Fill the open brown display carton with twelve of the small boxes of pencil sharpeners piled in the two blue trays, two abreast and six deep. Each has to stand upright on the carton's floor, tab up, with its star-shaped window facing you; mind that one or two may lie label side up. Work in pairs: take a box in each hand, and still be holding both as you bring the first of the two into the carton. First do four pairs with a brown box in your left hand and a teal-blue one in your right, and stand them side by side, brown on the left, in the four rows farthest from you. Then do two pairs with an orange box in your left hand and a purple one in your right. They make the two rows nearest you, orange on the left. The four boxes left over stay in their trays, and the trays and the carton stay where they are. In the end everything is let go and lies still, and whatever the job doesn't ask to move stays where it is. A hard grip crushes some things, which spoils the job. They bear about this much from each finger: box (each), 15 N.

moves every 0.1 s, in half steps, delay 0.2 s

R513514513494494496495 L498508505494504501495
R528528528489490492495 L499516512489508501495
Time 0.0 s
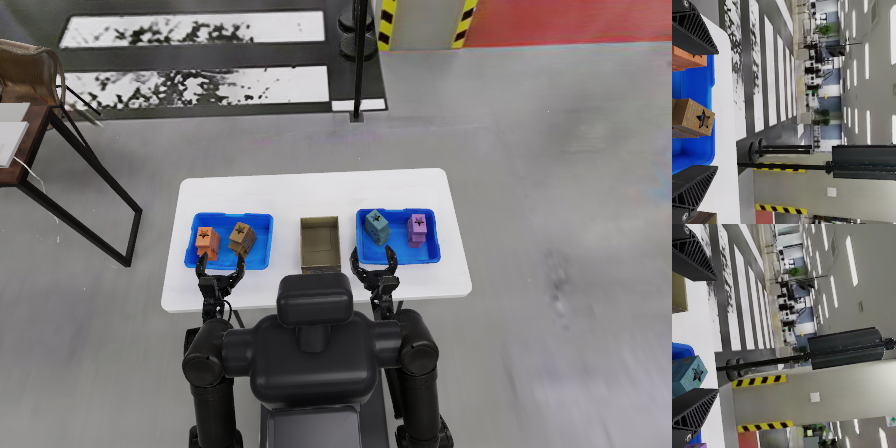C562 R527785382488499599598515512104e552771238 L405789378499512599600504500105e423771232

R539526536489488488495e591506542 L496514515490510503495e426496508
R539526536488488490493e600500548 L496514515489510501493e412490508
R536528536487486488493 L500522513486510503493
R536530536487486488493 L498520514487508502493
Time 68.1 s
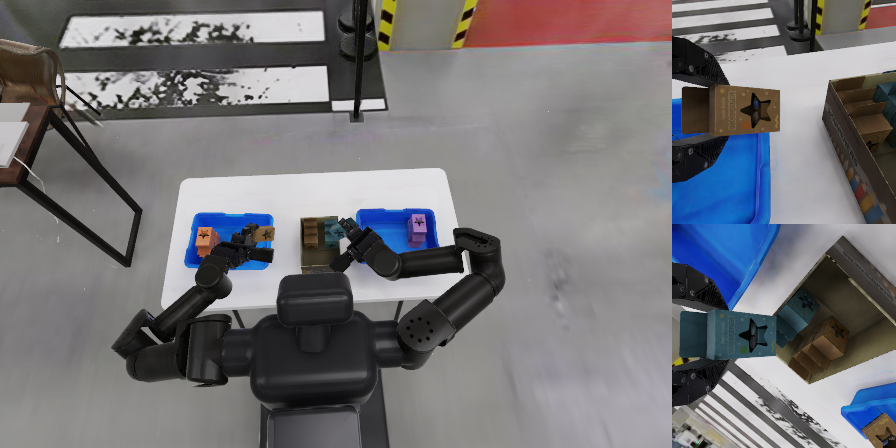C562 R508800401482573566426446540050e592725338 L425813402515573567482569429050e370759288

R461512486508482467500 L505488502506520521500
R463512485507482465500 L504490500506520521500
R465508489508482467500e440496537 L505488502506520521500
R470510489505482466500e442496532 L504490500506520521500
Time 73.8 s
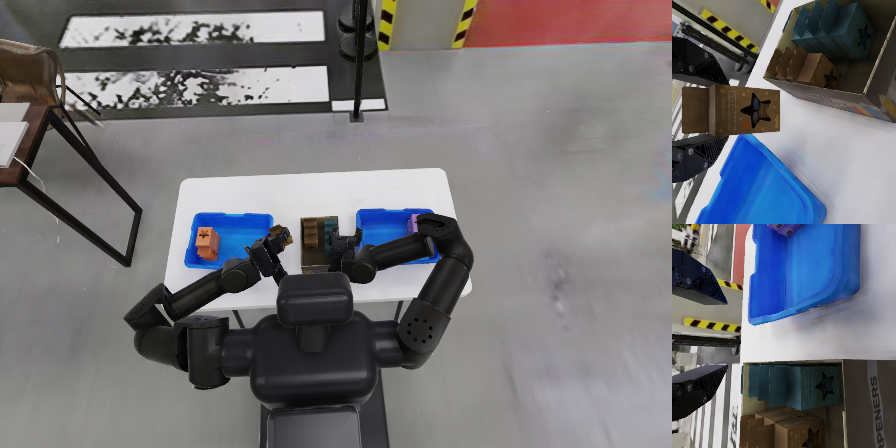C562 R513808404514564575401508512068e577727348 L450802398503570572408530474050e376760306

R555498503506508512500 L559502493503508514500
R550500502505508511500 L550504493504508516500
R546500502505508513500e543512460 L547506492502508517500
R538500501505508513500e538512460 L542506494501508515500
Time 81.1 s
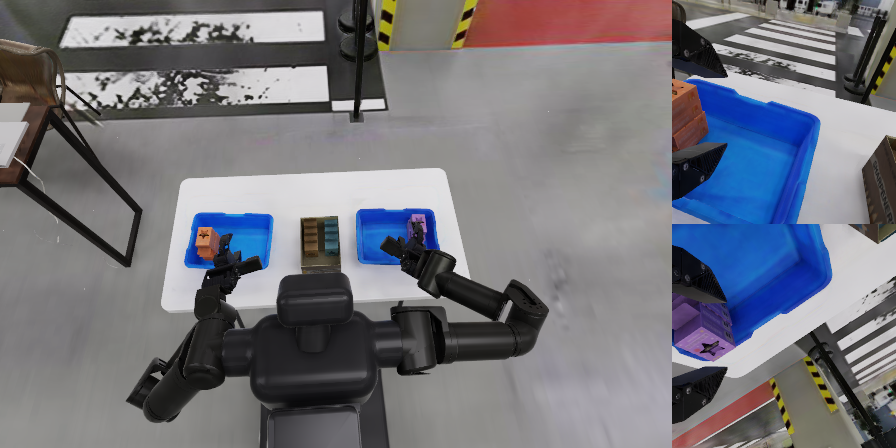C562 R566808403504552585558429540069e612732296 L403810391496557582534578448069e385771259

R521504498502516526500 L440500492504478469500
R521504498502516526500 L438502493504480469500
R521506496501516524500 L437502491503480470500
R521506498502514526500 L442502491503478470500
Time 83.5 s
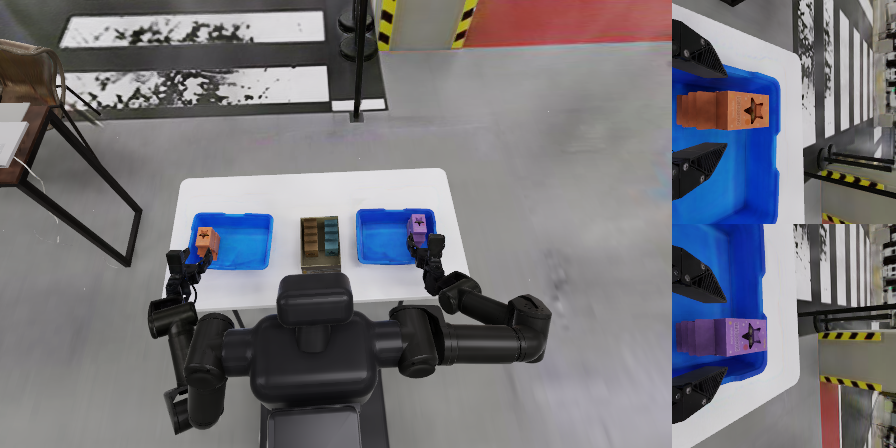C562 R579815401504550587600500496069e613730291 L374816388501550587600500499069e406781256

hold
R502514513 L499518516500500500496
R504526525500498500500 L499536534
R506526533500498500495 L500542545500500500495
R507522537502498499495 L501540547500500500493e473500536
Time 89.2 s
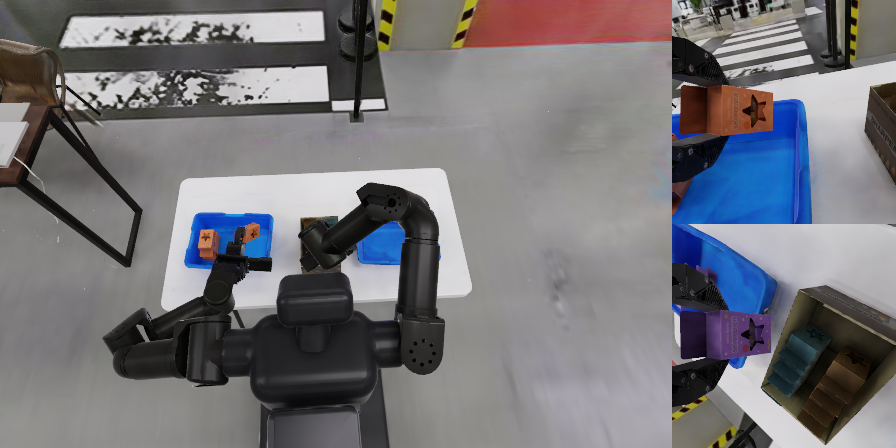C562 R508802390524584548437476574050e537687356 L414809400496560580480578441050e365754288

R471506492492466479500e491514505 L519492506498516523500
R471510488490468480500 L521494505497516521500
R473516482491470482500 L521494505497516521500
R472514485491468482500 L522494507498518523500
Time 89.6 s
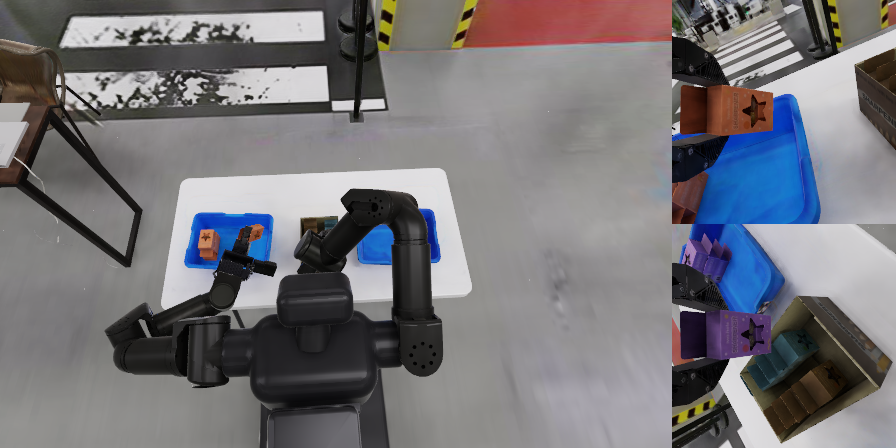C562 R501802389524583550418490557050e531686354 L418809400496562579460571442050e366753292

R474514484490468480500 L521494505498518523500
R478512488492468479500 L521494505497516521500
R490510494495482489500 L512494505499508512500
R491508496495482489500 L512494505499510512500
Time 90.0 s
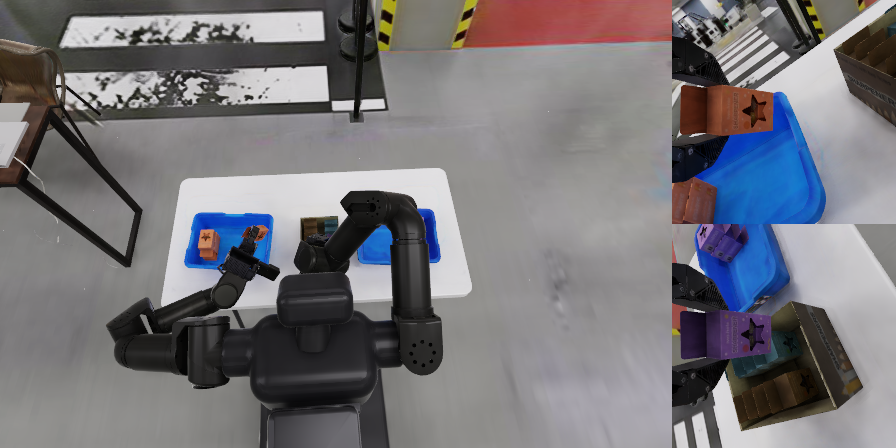C562 R495804387523582552406505535050e531688355 L423808400495563578442561447050e366752295

R485506496495474485500e504510504 L515496504497514517500
R489504496496482488500e510516506 L512494505500510513500
R495508494496484488500 L510494506502508513500
R488506495495478487500 L513496504499512516500
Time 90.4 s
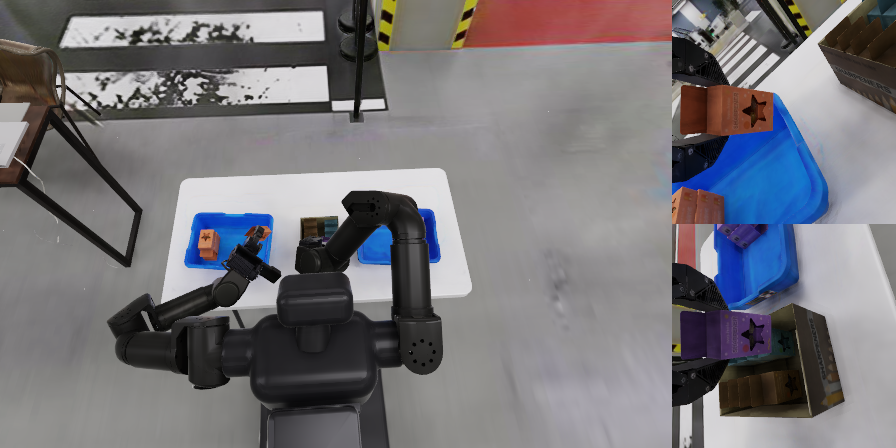C562 R493804387523582553403514522050e531690356 L425807401495563577433555451050e366752297

R490502498496478488500e506508504 L513496503498510514500
R489500501497476486500e508508503 L512494505498512514500
R488506495494472483500 L513496504498516519500
R489504496496482488500 L505494506500510513500
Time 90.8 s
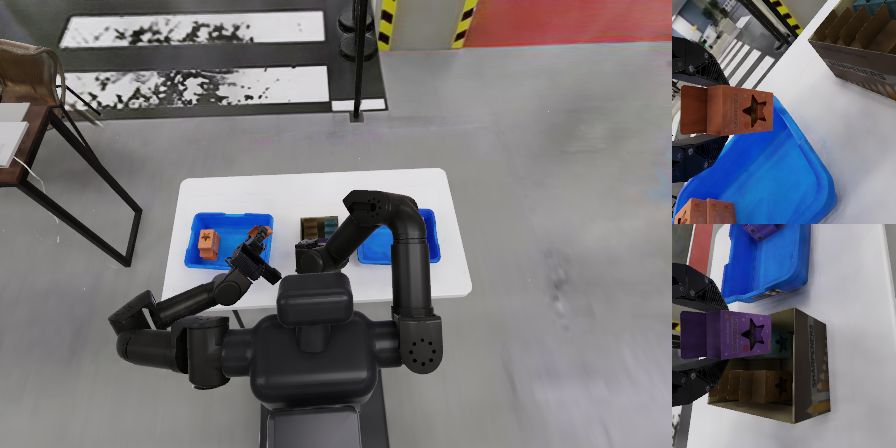C562 R491805386522581554403524504050e532691356 L428807401495564577423547456050e366751299

R497498504500496496500e512512505 L502496504
Re514514506
R499506498
R499502498
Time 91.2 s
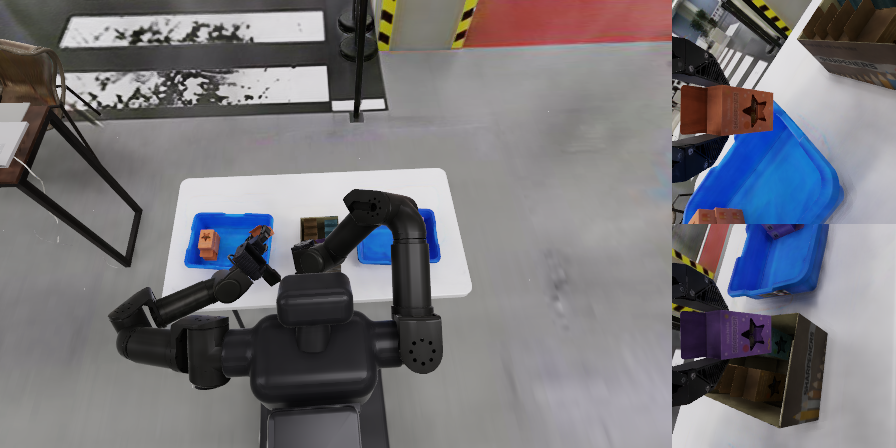C562 R490805386522581554404529497050e532692357 L429807401495564577419542460050e366751300

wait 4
R496530497
R492560497
R496548496e507560514
R503548501e515562512
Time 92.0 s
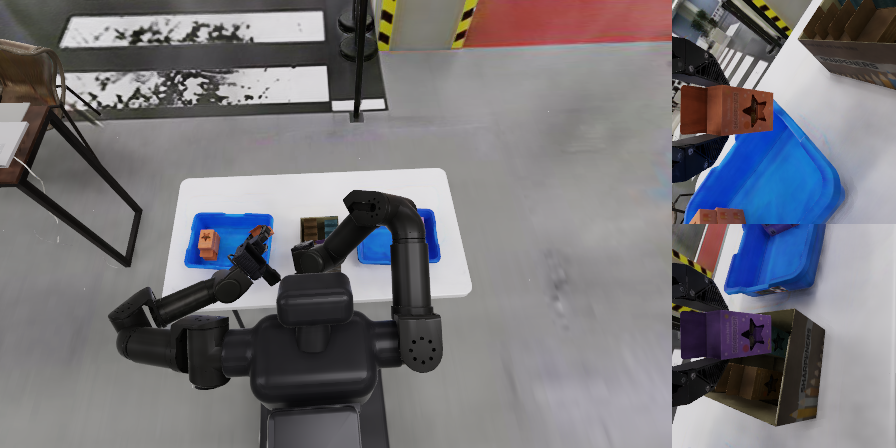C562 R488811386522581555404528496050e532697358 L429807401495564577419542460050e366751300

R502562508
R506558504
R507552510e518560504
R508556521e528568502
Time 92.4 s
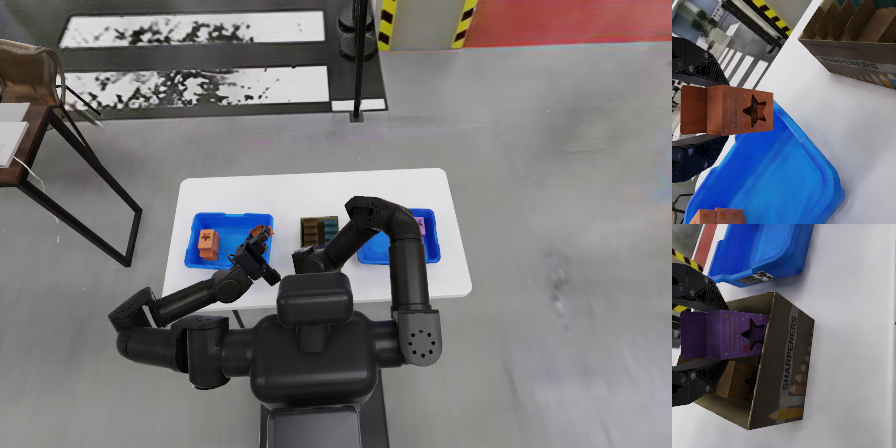C562 R489821386522581554404529496050e533709359 L429807401495564577419542460050e366751300

R516554519
R510536520
R508520521e526534498
R505512515e532538497
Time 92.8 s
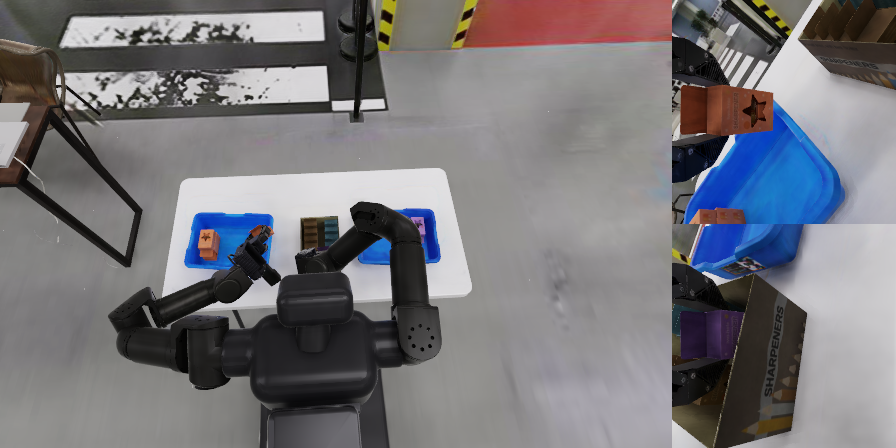C562 R490830390522581554404528496050e536719360 L429807401495564577419542460050e366751300

R503508505
hold
R500500504500500500514
R501500506499500498507
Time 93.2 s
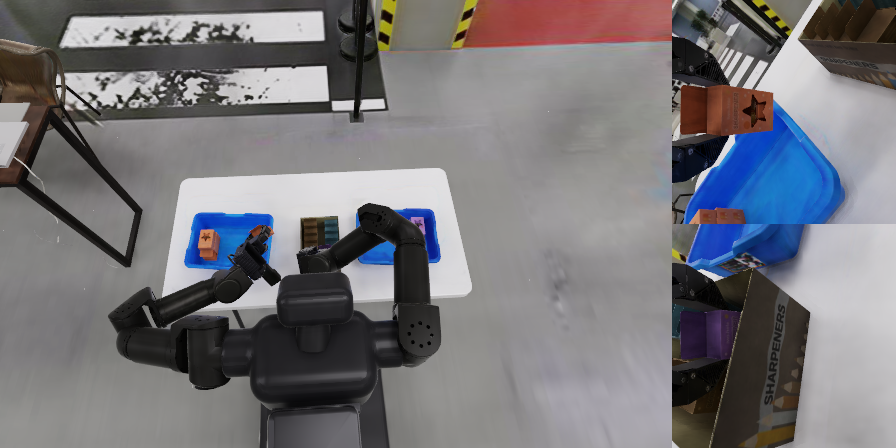C562 R490832392522581554404529496050e539723359 L429807401495564577419542460050e366751300

R500496504e521518498
R499490503e529520496
R501476497
R497458499
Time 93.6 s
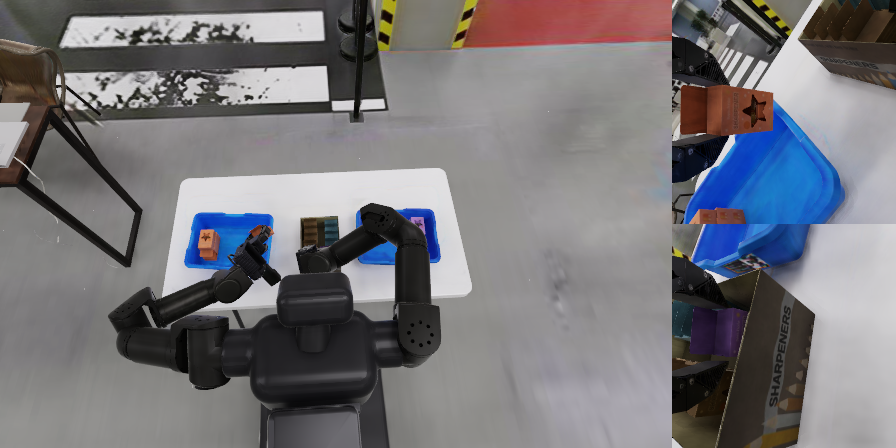C562 R491831393523581554405530496057e541723359 L429807401495564577419542460050e366751300

R500438504505502506500
R504428507509506509500e548486498
R504444504508506507500e543498496
R522460504506506508500 L521492494495502503500
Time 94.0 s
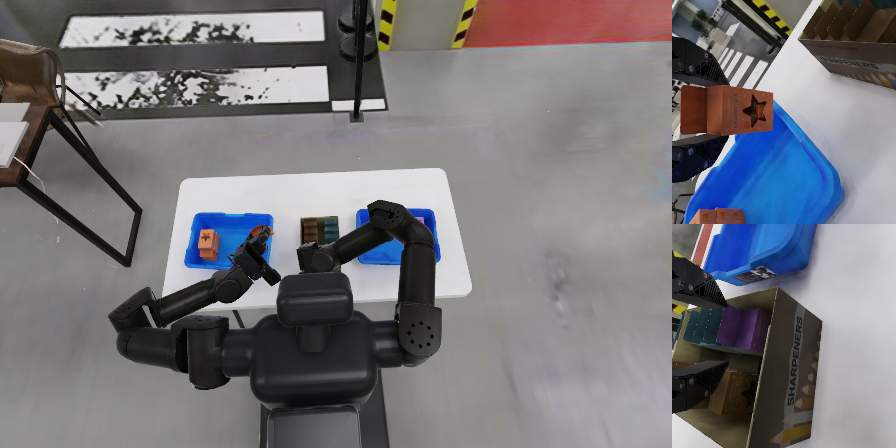C562 R492820394522580556404527499057e547721359 L429807401495564577419542460050e367751301

R545462509508506507500 L542486485488504506500
R548462516508506507500 L548482489491506505500
R547474514509506509500 L553480489491506505500
R553482516512508510500 L563480482486506507500
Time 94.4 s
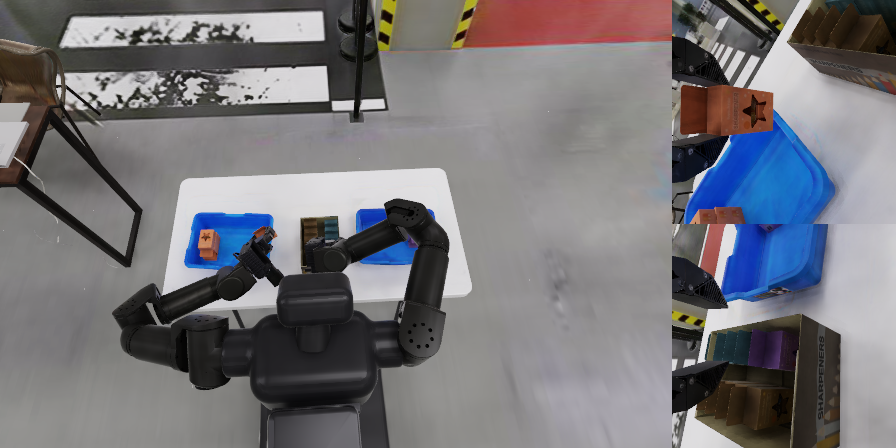C562 R498812395520578559403522504057e558719357 L434805399494568573416536459050e369753304

R538494508505506506500 L548482489491506505500
R536496509505504506513 L546488490493506504500
R548492516510506511513 L557496480486508507500
R540496509505506506509 L547496487491506505500
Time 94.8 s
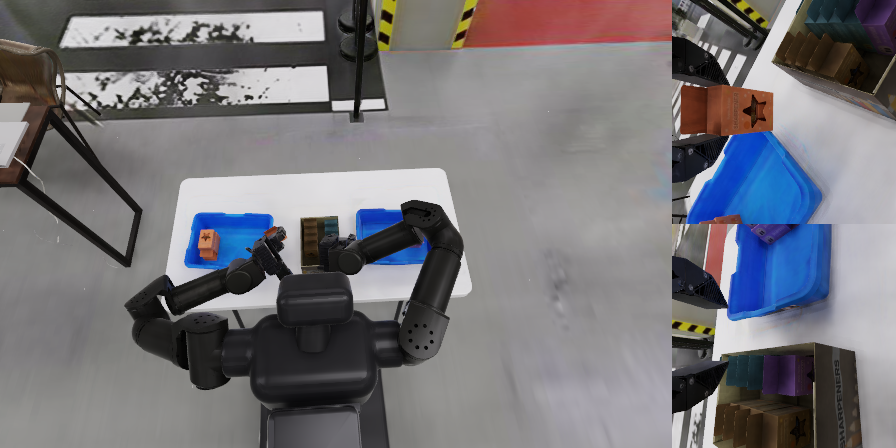C562 R506809398518575563402515509060e567718355 L444803396492574567413528459050e375756311

R539498507507506505500 L542498490494506505500
R548492516512506510500 L554504482487508509500
R561498514510510511500 L563502482484510508500
R556498514510510511500e557514462 L555502485487510509500
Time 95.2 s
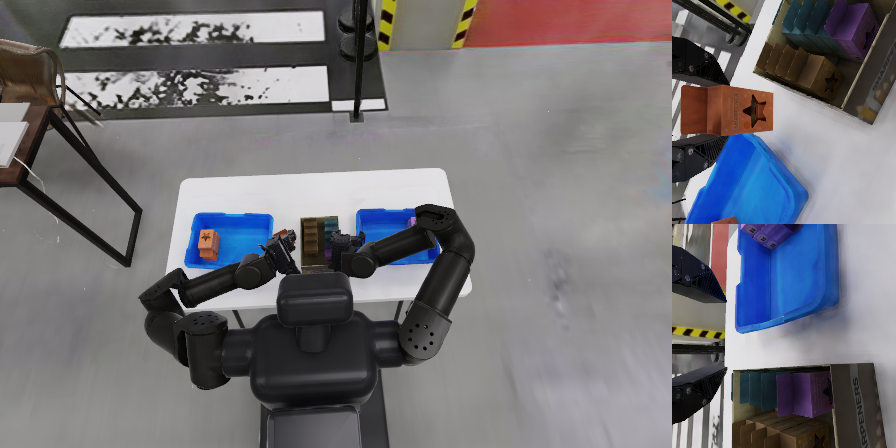C562 R516808401516572568401508515069e576718350 L455803392491579561410520461050e382759318

R548498511509508513500e554518461 L546506485487512509500
R546502506509508513500 L545506486487514509500
R539498507511508512500 L538504490489512510500
R536504504508508512500 L535504489490512512500e529480539
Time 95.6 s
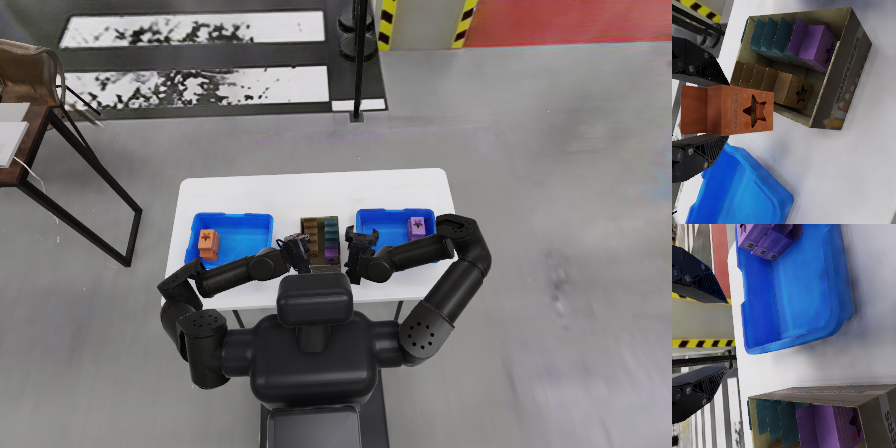C562 R526807404514567573402498521069e587720343 L465804389490584553406509468050e391760326

R532502506509506513500 L530506489491514513500e524474539
R530500505509506513500 L527504495495516512500
R520504499504504507500 L516502496496510506500
R513504500505504509500 L513502495497508508500
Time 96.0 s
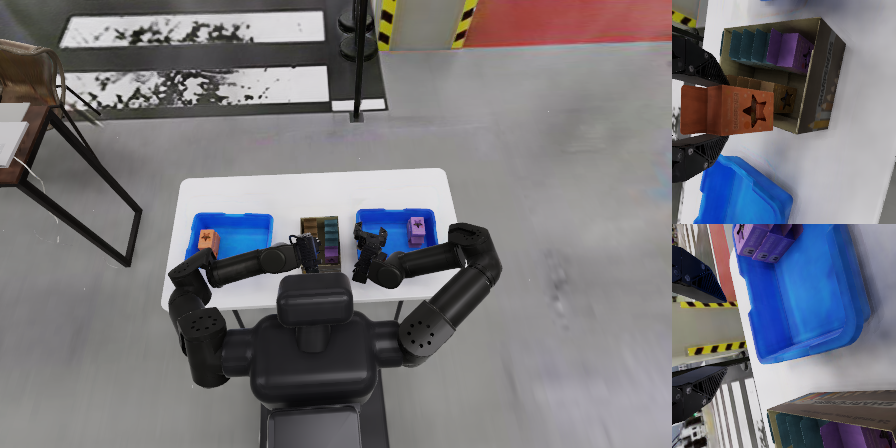C562 R533807406511563577404487525069e592723338 L472805387488586549403500477050e397757332

R515500504508506512500 L515504495498512510500e514474527
R516502501505504506500 L513504495499510507500e506470526
R513502500505504506500 L508500498500508509500
R515500504507504510500 L513502495500510509500
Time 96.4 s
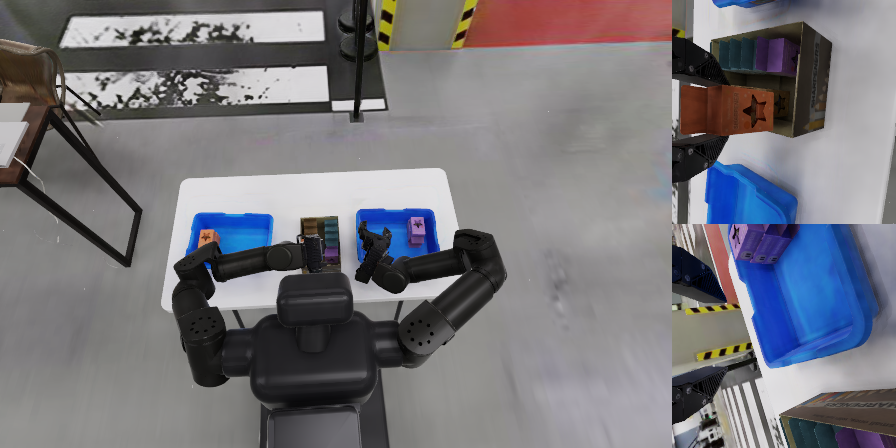C562 R536807406510560579406480527069e595724335 L474805386486586549402494484050e400754336

R514504502505504509500 L512502496502510508500
R514502502505506511500 L509504495503512510500e509470522
R513500503509506513500 L511504495502514513500e512464528
R512502501506504508500 L506498499502508508500
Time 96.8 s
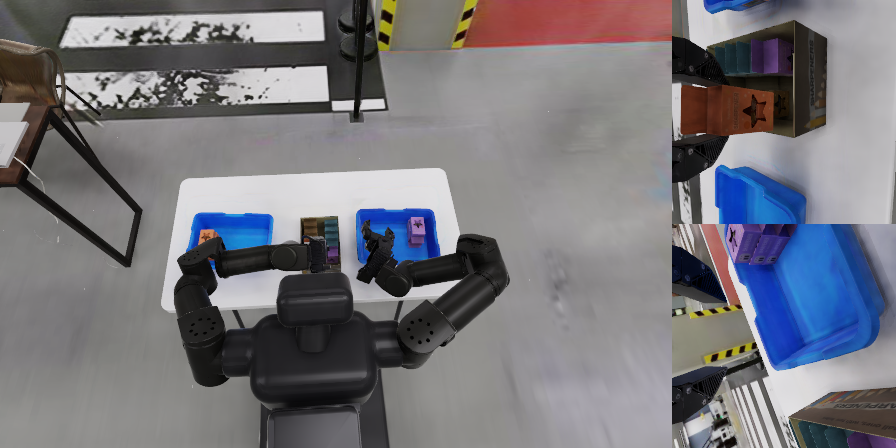C562 R538806407508557582408472529069e597726333 L477806385485585551401488491050e402751339

R506504499
hold
hold
hold
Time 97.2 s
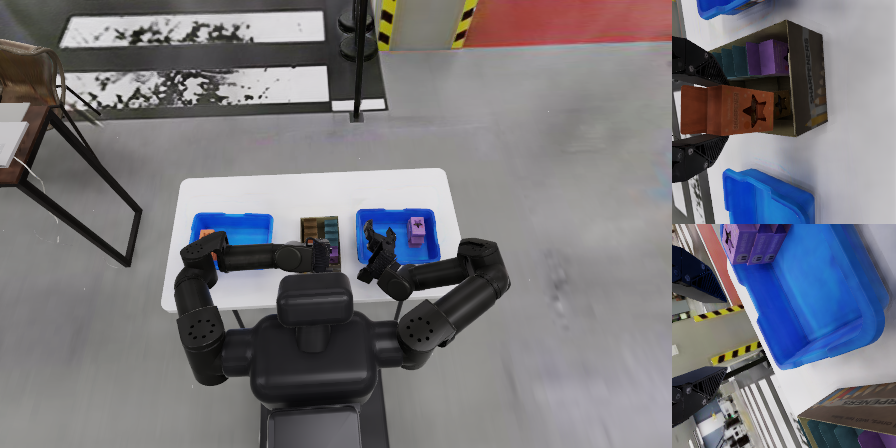C562 R539807407507555583410468529069e597727331 L478805385484584552401484495050e403749341

L499526498
L498552496502502499500
L496570497
L496574504e507512496
L496554506e510504502
L498546510
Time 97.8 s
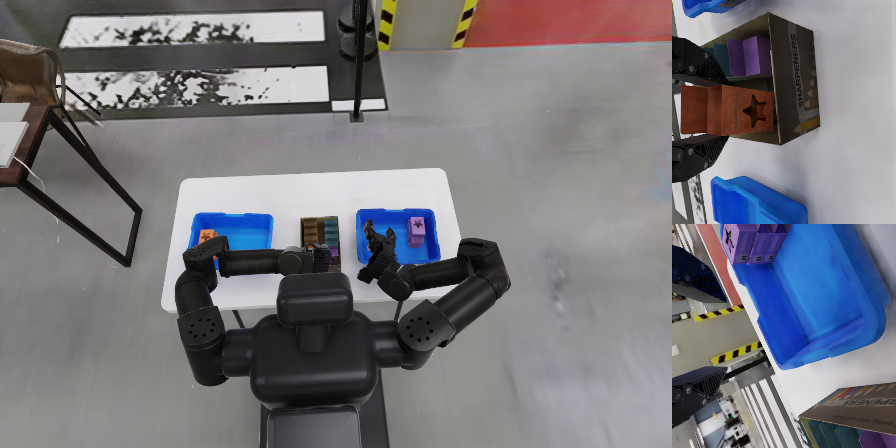C562 R539806407507555583410468529069e597728331 L477818386485584553401485495050e404751340

L500554518
L497550520
L497536520
L500520518
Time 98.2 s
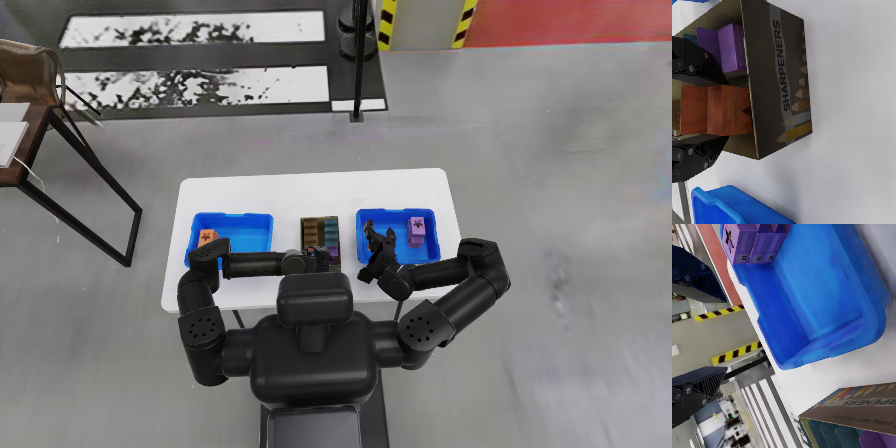C562 R539806407507555583410468529069e597728331 L477828389485584553401485495050e405753340

L499512512
L500504504
hold
L502500504500500500514
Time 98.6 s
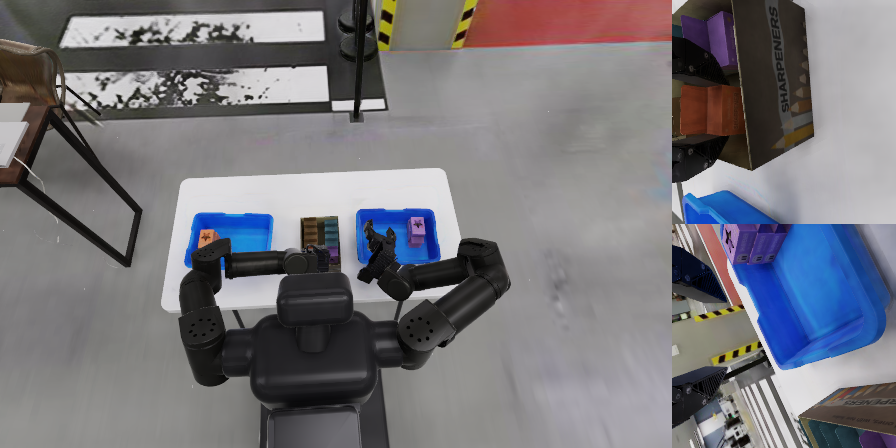C562 R539806407507555583410468529069e597728331 L476830392484583553401485495050e407753340

L503500505500500500507
L502496504
L503490501
R508502498501506511500 L503472501
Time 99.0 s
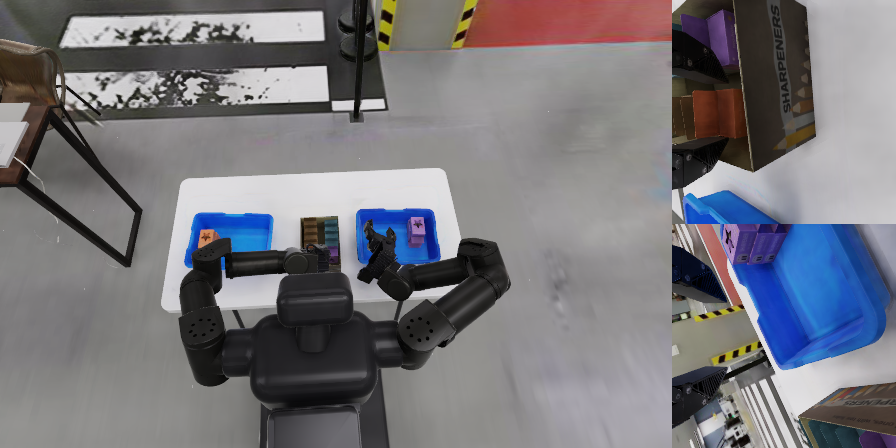C562 R539806407507555583410468529069e598728331 L477830392484583553401484495058e407753340

R514504497503514523500 L501456502
R517508494504516525500 L499438503504490491500e483478506
R514508493503514523500 L496428502508478485500e476484501
R510508493499510516500 L496444500506482486500
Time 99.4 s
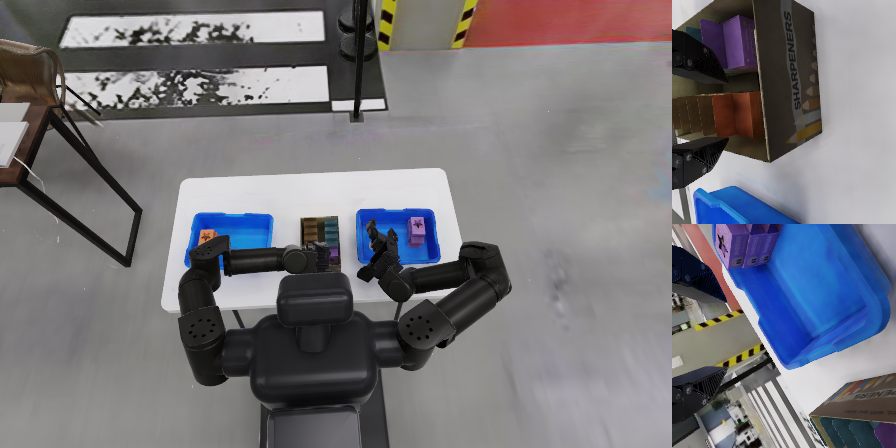C562 R542807407507554584417456535069e599730329 L476822392484583553401486492058e405751341

R509504495501510515500 L474462497506484486500
R510504497503512519500 L447466498507478483500
R511506495502510517500 L449474497506480486500
R511506495501510520500 L455484496509478482500
